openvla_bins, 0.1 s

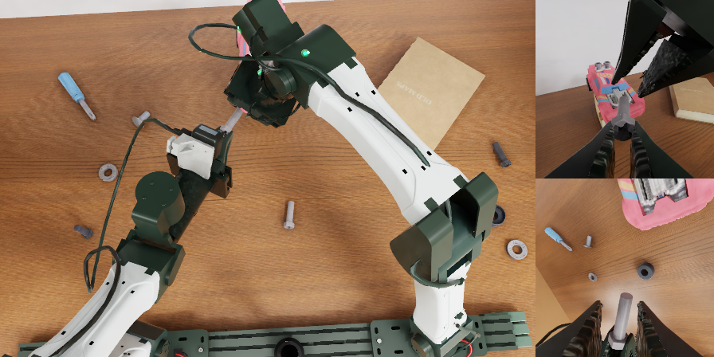R -41 -122 739, -43 10 90, 80 50 33, 32. L -73 -71 740, 44 -79 44, 90 41 -17, 18. Camera 886, -1 -33 -94

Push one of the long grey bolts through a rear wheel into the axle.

128 123 132 135 132 124 122 119 120 131 126 127 136 10
